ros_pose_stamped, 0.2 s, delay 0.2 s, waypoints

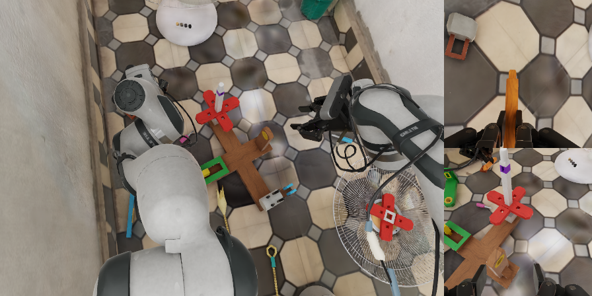R 565 -229 273, 41 49 -77, 77 -64 0, 60. L 761 160 137, 41 -13 -90, 69 -60 40, 16. Camera 308 115 1003, 27 -14 -95, -21 -97 8
right_pose: {position: {x: 0.5647, y: -0.2291, z: 0.2730}, orientation: {x: -0.851, y: -0.401, z: -0.308, w: 0.143}}
right_gripper: {position: 0.0600}
left_pose: {position: {x: 0.7613, y: 0.1602, z: 0.1370}, orientation: {x: 0.881, y: 0.418, z: 0.163, w: 0.152}}
left_gripper: {position: 0.0156}

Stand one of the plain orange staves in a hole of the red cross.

right_pose: {position: {x: 0.5649, y: -0.2289, z: 0.2729}, orientation: {x: -0.852, y: -0.400, z: -0.306, w: 0.144}}
right_gripper: {position: 0.0601}
left_pose: {position: {x: 0.7587, y: 0.1438, z: 0.1627}, orientation: {x: 0.849, y: 0.472, z: 0.115, w: 0.210}}
left_gripper: {position: 0.0001}
